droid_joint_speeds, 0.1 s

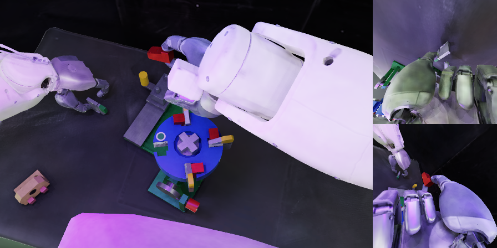R joints 137 -14 -37 94 93 -38 -18, 490 110 353, 42 88 -22, 20 15 97, 19, tips -42 -79 197, -39 -106 197, -21 -75 99, -2 -79 92, 15 -87 82. L joints 106 -50 -54 72 -93 -10 16, 503 332 62, -1 0 -100, 94 -33 0, 30, tips -47 78 197, -45 117 198, -20 75 102, 0 77 96, 19 83 84. Camera 187 3 796, 38 9 -92, 24 -97 0

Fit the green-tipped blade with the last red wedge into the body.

[0.00, 0.00, 0.00, 0.00, 0.00, 0.00, 0.00, 1.00, 0.000, 0.000, 0.000, 0.000, 0.000, 0.000, 0.000, 0.000, 0.000, 0.000, 0.000, 0.000, 0.000, 0.000, 0.000, -0.04, 0.01, 0.01, -0.02, 0.02, -0.02, -0.02, 0.70, 0.000, 0.000, 0.000, 0.000, 0.000, 0.000, 0.000, 0.000, 0.000, 0.000, 0.000, 0.000, 0.000, 0.000, 0.000]
